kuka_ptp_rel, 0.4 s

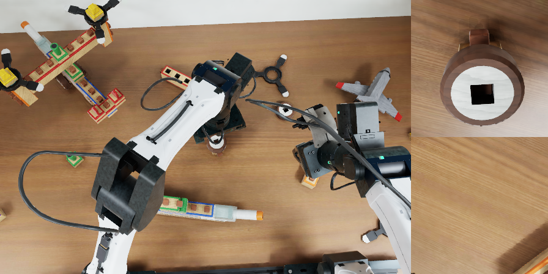R joints 3 65 52 -51 -11 -15, 268 -205 179, 42 21 -88, 37 -93 -5, 55. L joints -37 125 110 -74 -1 -54, 345 -12 117, 0 -1 -100, 30 -95 1, 77. Camera 30 27 893, 36 -1 -93, -5 -100 -1

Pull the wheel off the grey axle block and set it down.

R: GRIP(55.5)
L: PTP_REL {A1 0.00, A2 1.59, A3 -6.24, A4 6.17, A5 0.07, A6 -0.70}
L: GRIP(78.5)
